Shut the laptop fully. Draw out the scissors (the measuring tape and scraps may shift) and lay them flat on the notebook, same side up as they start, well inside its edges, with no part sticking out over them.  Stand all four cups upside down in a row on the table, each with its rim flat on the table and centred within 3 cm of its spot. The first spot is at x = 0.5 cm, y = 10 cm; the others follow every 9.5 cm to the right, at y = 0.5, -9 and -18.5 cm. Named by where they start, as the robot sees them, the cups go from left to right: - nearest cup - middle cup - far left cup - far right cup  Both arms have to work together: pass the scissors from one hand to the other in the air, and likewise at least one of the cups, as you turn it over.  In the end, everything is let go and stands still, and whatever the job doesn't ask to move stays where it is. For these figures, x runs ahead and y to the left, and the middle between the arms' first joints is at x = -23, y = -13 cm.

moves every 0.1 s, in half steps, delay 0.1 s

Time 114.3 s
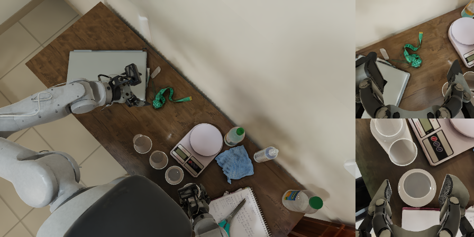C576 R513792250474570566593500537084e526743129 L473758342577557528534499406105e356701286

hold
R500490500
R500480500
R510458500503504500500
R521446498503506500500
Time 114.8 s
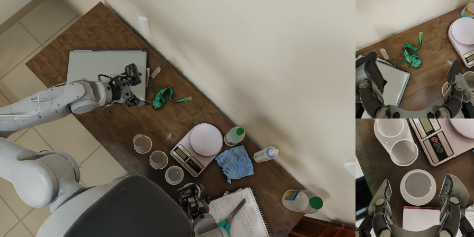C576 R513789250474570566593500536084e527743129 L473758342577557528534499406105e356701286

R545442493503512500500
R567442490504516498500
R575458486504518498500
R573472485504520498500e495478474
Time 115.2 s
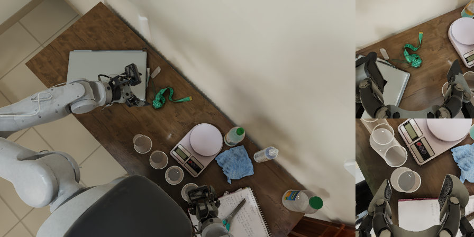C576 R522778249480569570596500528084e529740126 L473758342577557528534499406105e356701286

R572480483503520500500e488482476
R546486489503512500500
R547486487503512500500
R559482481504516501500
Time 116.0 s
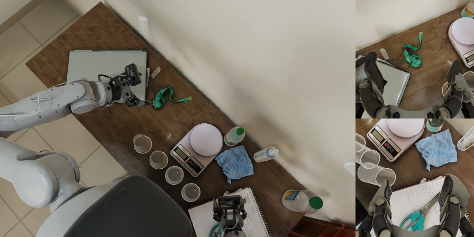C576 R546770243496565576600499506084e527733119 L473758342577557528534499406105e356701286

R569480477504520501500
R549486484503514500500
R541488485503512500500
R538488486502512501500
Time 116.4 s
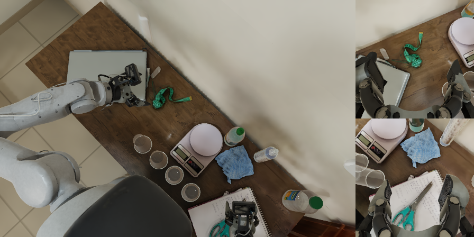C576 R557767240504563577600499495084e525732117 L473758342577557528534499406105e356701286

R541490485502512501500
R533492489503508500500
R527494490503508500500
R515496493
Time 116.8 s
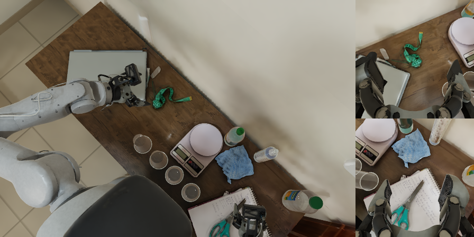C576 R563765237509562578599499489084e524732117 L473758342577557528534499406105e356701286

R512496494
R512496494502504501500
R514498495e493508502
R511498496500504500500
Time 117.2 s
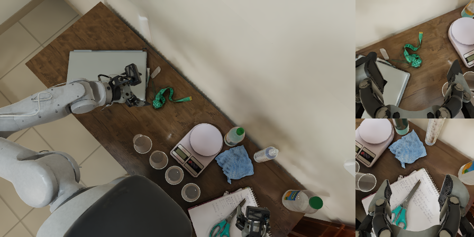C576 R566764236511561578599499486084e523732116 L473758342577557528534499406105e356701286

R512496497
R514494498502504501500
R511496498
R507498498
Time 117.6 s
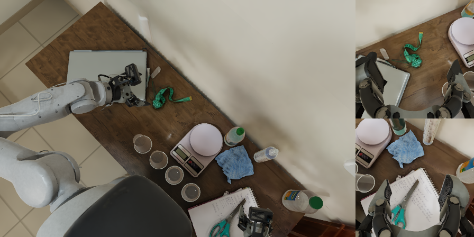C576 R568764235513561578599500484084e522733117 L473758342577557528534499406105e356701286

hold
hold
hold
hold
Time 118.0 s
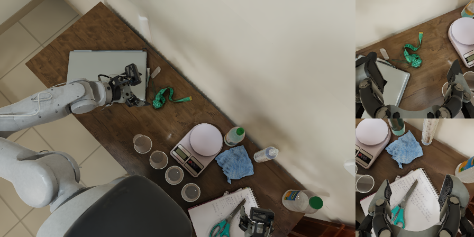C576 R569764235513561578599500483084e522733117 L473758342577557528534499406105e356701286

hold
hold
hold
hold
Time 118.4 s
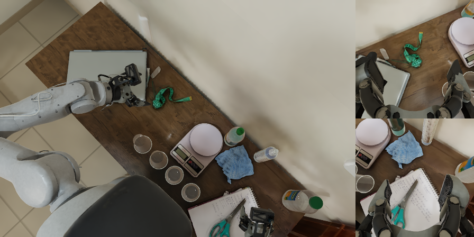C576 R569763235513561578599500483084e522733117 L473758342577557528534499406105e356701286

hold
hold
hold
hold
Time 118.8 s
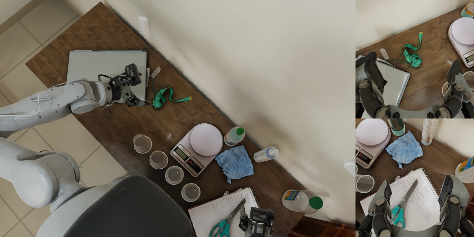C576 R569763235513561578599500483084e522733117 L473758342577557528534499406105e356701286

hold
hold
hold
hold
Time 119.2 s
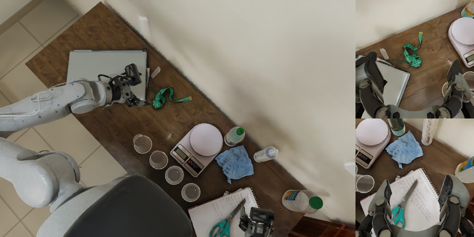C576 R569763235513561578599500483084e522733117 L473758342577557528534499406105e356701286

done
